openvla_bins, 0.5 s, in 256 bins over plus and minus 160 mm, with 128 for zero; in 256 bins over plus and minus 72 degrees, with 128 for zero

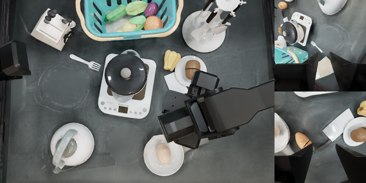R 145 47 635, -1 4 100, 31 -95 4, 50. L -268 -41 532, 42 6 91, -88 27 39, 25. Camera 706, 0 -12 -99

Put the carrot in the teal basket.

129 158 124 122 126 86 152 128 128 128 128 128 128 74
